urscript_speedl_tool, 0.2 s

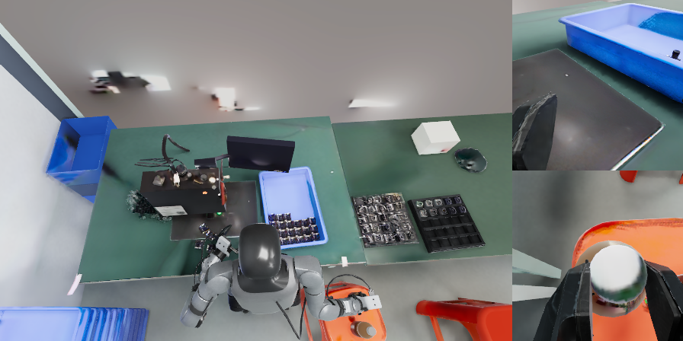R 466 1295 40, 66 74 14, 15 5 -99, 31. L -89 1115 295, 59 11 80, 81 -1 -59, 79. Camera 1204, -1 88 47, 100 1 0

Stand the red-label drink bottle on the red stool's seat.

speedl(in_tool([0.006, -0.005, 0.000, 0.01, 0.03, 0.02]), a=5) # right
rq_move(255) # right
speedl(in_tool([0.000, 0.000, 0.000, 0.00, 0.00, 0.00]), a=5) # left
rq_move(0) # left
